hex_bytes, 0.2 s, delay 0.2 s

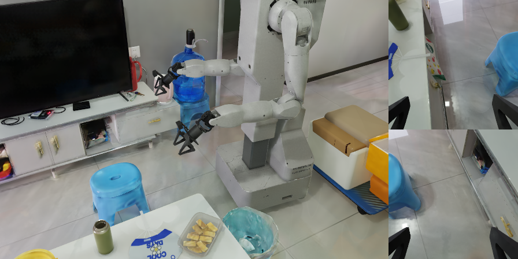R -245 1042 1968, -70 71 -3, -10 -6 99, 83. L -79 1019 1329, -73 62 -30, -29 11 95, 89. Base. Camera 1270, 0 56 83, 100 0 0

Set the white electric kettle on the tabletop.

78E91F80C7C578D8D215880080080080080080002A800800800
